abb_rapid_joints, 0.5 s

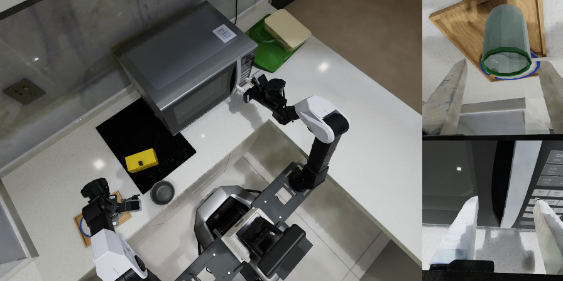R joints -11 113 -42 -55 9 -2, 473 -388 188, 96 -3 -26, -3 -100 -2, 55. L joints -4 135 -105 53 15 116, 425 355 86, 17 29 -94, -87 49 -1, 68. Camera 164 69 926, 26 -23 -94, -66 -75 0
T_ROB_R: MoveAbsJ [-11.1,113.1,-41.5,-55.0,8.6,-2.0], vmax, fine, tool0;
T_ROB_R: g_MoveTo 54.9;
T_ROB_L: MoveAbsJ [-4.5,134.7,-105.0,53.1,14.5,115.9], vmax, fine, tool0;
T_ROB_L: g_MoveTo 67.6;

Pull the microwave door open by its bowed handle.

T_ROB_R: MoveAbsJ [-11.9,115.1,-42.9,-56.2,8.8,-2.5], vmax, fine, tool0;
T_ROB_R: g_MoveTo 55.7;
T_ROB_L: g_MoveTo 68.2;
